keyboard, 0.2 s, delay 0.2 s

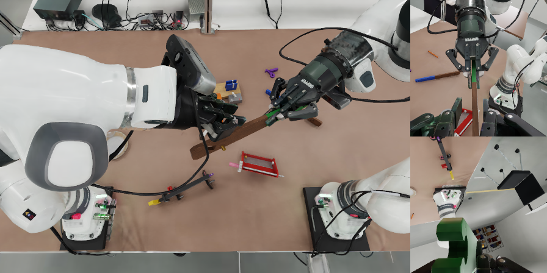R 146 432 207, -74 42 -53, 43 -31 -85, 10. L 57 373 185, 80 58 17, 40 -30 -87, 29. Camera 934, -1 94 35, 100 1 0

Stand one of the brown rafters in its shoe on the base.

R> x10 L> d2 f2 s5 k1 l1
